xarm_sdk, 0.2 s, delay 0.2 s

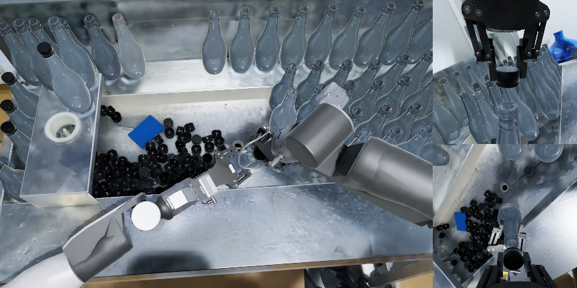R 417 -112 294, 33 18 -93, -71 -60 -37, 28. L 455 -91 185, 51 -86 -10, -82 -44 -37, 37. Camera 101 0 983, 44 -3 -90, -7 -100 0
right.set_servo_cartesian([417.3, -112.2, 294.1, -158.2, -4.3, -51.2])
right.set_gripper_position(339)
left.set_servo_cartesian([455.0, -91.2, 185.2, -104.9, -67.6, -135.5])
left.set_gripper_position(442)

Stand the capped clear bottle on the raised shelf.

right.set_servo_cartesian([420.5, -109.3, 285.8, -158.0, -4.3, -50.8])
right.set_gripper_position(286)
left.set_servo_cartesian([455.3, -91.4, 188.0, -103.9, -67.5, -136.4])
left.set_gripper_position(0)
